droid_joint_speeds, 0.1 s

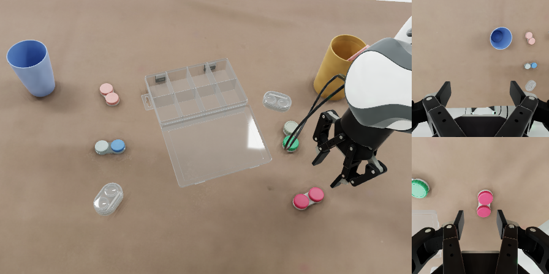R joints 2 -17 15 -149 23 125 61, 354 -242 75, -16 20 -97, -85 -52 3, 49. L joints 1 -4 -3 -93 0 87 2, 522 417 356, -4 0 -100, -2 -100 0, 87. Camera 6 -5 711, 54 -2 -84, 4 -100 5

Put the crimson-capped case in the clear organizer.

[0.02, -0.01, 0.00, -0.03, 0.04, 0.03, 0.01, 0.44, 0.00, 0.00, 0.00, 0.00, 0.00, 0.00, 0.00, 0.00]
